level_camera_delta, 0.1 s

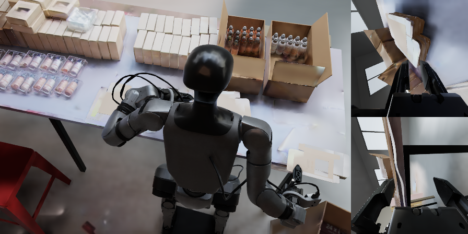R 418 1068 455, 32 21 92, -7 98 -20, 80. L 52 965 703, 80 54 26, -56 83 1, 22. Camera 1034, 0 84 55, 100 0 0

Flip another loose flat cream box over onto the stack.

R494487493505503499485 L498500502500499500501
